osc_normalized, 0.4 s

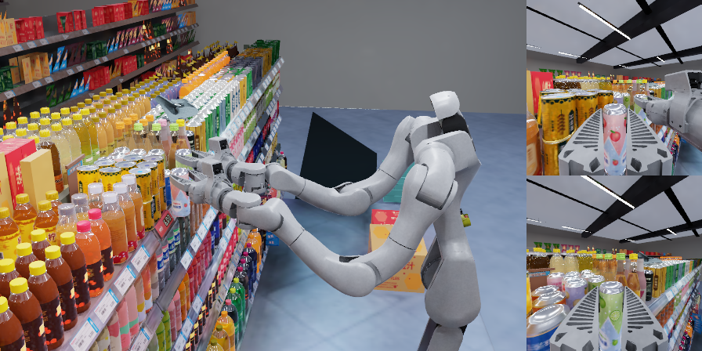R 656 -185 135, 83 -55 -2, -55 -83 0, 53. L 600 26 139, 76 -65 0, -65 -76 0, 53. Base. Camera 55 1575 733, 17 -92 -34, -98 -18 0

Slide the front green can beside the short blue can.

[-0.121, -0.067, 0.007, 0.003, -0.001, -0.004, 0.24, -0.009, -0.094, 0.000, -0.004, -0.001, -0.010, 0.24, 0.000, 0.000, 0.000]
